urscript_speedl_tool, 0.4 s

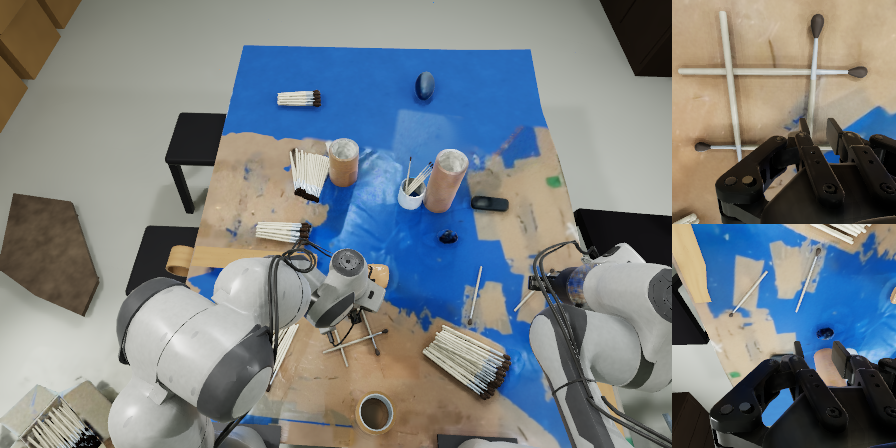R 440 796 297, 3 92 39, -99 -2 12, 36. L 31 1105 340, 2 100 1, -32 -1 95, 25. Camera 1140, 0 87 49, 100 0 0

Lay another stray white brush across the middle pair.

speedl(in_tool([-0.011, -0.061, 0.119, 0.03, 0.15, 0.27]), a=5) # right
rq_move(187) # right
speedl(in_tool([0.097, 0.031, -0.096, 0.00, 0.00, 0.00]), a=5) # left
rq_move(184) # left
